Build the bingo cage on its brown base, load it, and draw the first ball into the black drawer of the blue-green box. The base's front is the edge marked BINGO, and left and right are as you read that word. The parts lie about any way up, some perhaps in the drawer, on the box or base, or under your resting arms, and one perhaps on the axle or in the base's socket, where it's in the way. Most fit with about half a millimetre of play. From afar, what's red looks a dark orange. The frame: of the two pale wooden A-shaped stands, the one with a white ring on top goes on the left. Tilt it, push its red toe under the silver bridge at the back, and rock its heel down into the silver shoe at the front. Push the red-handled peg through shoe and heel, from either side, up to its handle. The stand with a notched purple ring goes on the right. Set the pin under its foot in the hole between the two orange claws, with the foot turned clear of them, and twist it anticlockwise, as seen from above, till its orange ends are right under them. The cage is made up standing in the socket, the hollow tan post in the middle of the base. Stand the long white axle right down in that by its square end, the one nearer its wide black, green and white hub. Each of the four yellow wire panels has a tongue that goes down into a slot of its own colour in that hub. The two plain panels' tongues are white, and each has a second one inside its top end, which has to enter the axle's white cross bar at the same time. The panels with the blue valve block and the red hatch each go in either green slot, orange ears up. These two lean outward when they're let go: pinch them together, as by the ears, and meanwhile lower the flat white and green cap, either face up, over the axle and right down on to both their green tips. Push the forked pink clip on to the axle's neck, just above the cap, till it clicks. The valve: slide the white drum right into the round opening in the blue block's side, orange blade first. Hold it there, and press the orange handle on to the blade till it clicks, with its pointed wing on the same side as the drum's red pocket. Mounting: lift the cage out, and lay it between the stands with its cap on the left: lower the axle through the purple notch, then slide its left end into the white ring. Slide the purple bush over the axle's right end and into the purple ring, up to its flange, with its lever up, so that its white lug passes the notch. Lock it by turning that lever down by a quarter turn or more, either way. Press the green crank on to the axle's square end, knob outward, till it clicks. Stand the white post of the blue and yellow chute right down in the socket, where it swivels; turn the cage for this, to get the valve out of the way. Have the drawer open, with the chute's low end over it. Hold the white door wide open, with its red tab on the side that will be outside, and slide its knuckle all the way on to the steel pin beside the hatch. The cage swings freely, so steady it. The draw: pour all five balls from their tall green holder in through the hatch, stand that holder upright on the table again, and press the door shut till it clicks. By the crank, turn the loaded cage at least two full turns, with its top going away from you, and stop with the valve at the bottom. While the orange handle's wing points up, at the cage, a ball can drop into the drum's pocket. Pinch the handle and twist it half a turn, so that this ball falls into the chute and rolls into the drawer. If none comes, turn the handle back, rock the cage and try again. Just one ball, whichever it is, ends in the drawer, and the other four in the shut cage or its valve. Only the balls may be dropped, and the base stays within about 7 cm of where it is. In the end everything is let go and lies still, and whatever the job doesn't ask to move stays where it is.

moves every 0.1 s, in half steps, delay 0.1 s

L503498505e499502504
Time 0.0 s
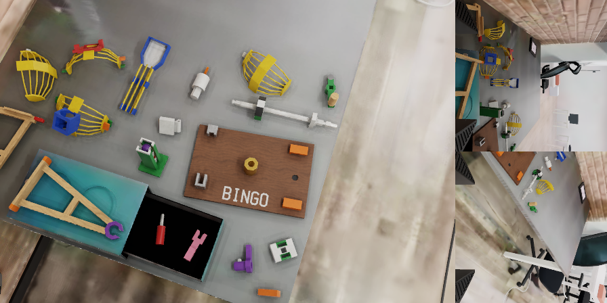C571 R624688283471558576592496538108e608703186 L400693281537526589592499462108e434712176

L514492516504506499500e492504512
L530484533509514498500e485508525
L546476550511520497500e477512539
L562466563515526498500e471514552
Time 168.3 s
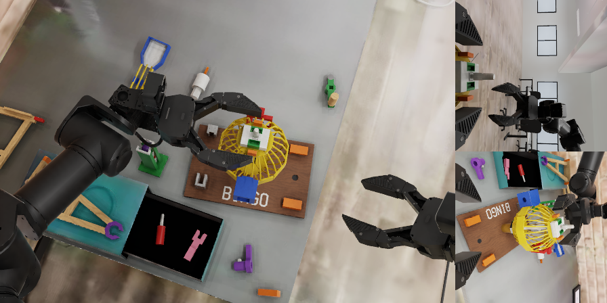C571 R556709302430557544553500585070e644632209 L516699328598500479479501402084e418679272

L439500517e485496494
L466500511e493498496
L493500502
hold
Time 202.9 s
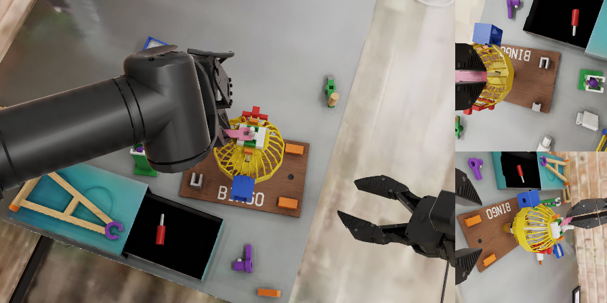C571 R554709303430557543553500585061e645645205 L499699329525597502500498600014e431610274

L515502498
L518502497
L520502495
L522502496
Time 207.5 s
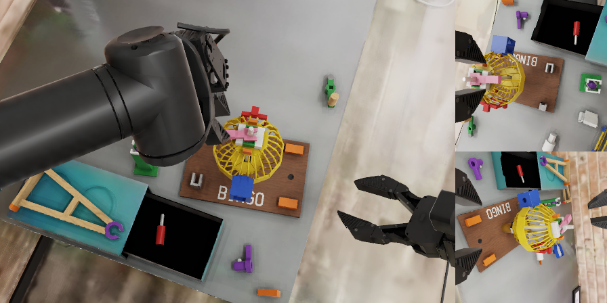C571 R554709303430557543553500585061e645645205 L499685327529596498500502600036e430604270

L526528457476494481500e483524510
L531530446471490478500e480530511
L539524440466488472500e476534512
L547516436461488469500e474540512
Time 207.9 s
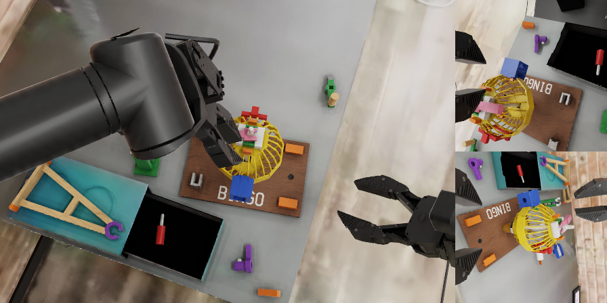C571 R554709303430557543553500585061e645645205 L505691316544588482496522598036e427609272

L551508435458486466500e472544511
L552496440456482463500e468548510
L551484450455478461500e465550507
L552472460451474458500e465554505
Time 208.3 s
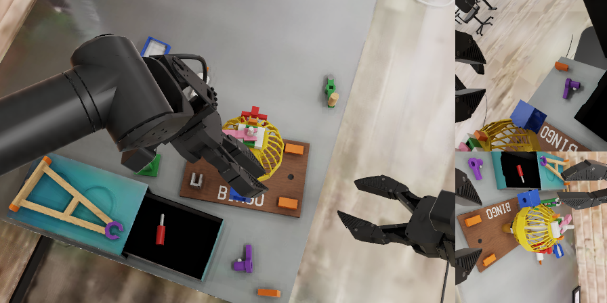C571 R554709303430557543553500585061e645645205 L516690303567564464495553585036e421618274

L548462476451470460500e466556503
L539456494449468459500e465556499
L531446515449466459500e466556495
L517448536448462461500e465558492
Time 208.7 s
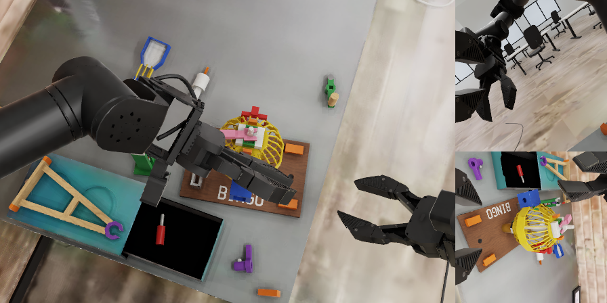C571 R554709303430557543553500585061e645645205 L526680299590525465501581559036e413629274

L506452555448460463500e466558489
L491458572448460463500e467556485
L476468587449458465500e468552481
L461482597450456470500e467548476
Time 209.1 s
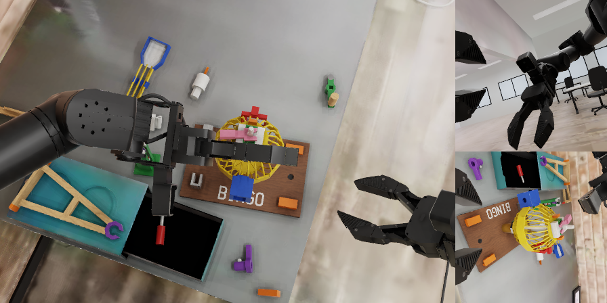C571 R554709303430557543553500585061e645645205 L526669311599488491514596526036e407641271

L448498600454458473500e470544475
L436512599455458475500e471542476
L427526598454460477500e474538474
L424538589458464480500e478536475
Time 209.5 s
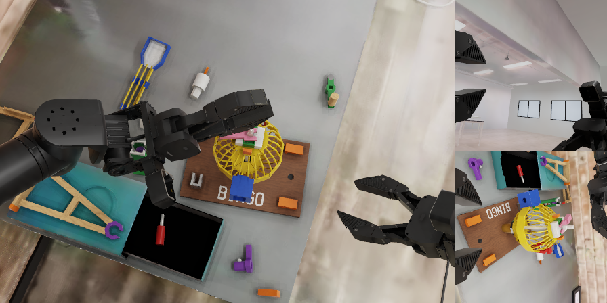C571 R554709303430557543553500585061e645645205 L515667333591471528531595499036e401650266

L422548580461466483500e480532476
L422548572464468486500e482526476
L430548560470472488500e485522479
L438546545476476489500e488518482
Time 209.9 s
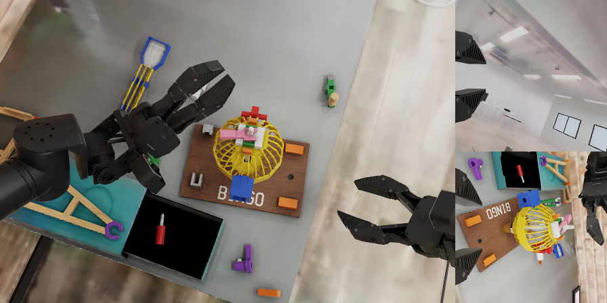C571 R554709303430557543553500585061e645645205 L499676349577472557544588482036e396655262

L449540534479482492500e490514485
L463530523485488496500e493510488
L478518513490492497500e496506493
L490506506e499502498
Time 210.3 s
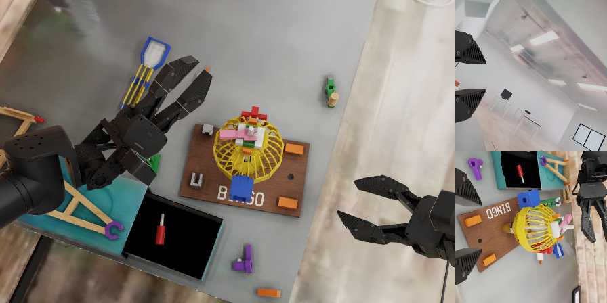C571 R554709303430557543553500585061e645645205 L489683356568477569551583477036e395658259

hold
hold
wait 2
L498498508e501502502
L495496528497492497500e505506505
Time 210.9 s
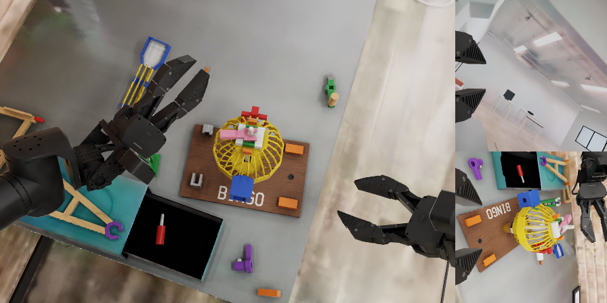C571 R554709303430557543553500585061e645645205 L488683356567478570552582477036e394659259

L488494553493482494500e510512509
L482496572488474491500e513516512
L475502584483470487500e517522513
L467514590477466485500e519528514
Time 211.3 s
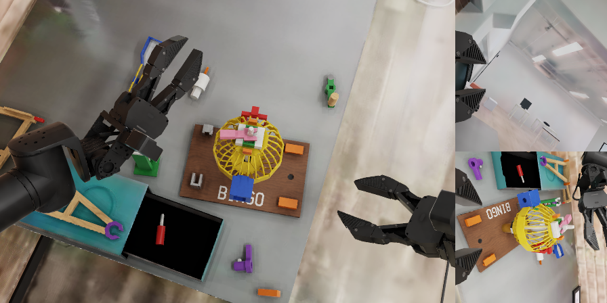C571 R554709303430557543553500585061e645645205 L484683369554480582560578479036e396661260

L456534592469462483500e521534514
L453554580462462481500e522536512
L456578563454464479500e525540509
L462600539448468477500e523542506
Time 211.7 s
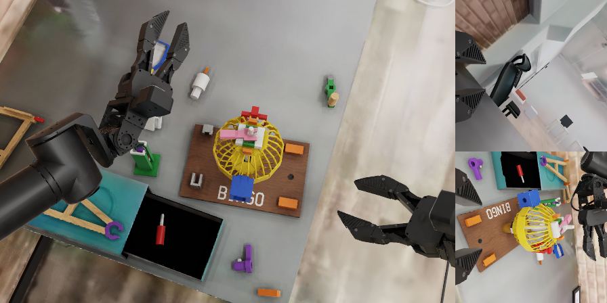C571 R554709303430557543553500585061e645645205 L476691385531494595572566480036e400667263

L475616514444474476500e524544502
L491626489440480475500e523544500
L508624465440484475500e523542498
L521614446442490476500e520540495
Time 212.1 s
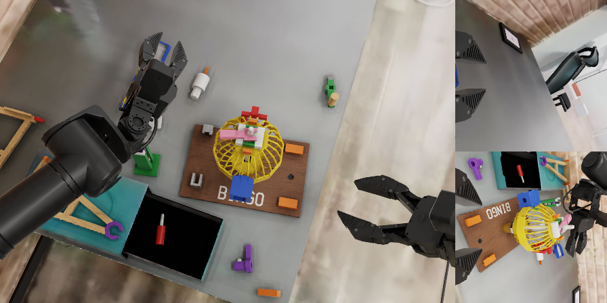C571 R554709303430557543553500585061e645645205 L470719387513537592587540472036e405676263

L533598434449496476500e519538493
L537578433454498477500e515532492
L536560437462500481500e512526493
L530536452473502484500e510520494
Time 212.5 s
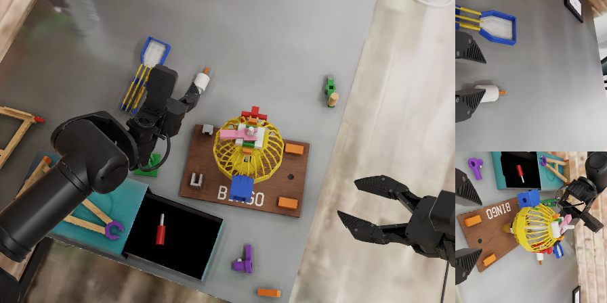C571 R554709303430557543553500585061e645645205 L477739373518566573593513465036e409683262

L516518473486502492500e504512495
L505506491e502504499
hold
hold
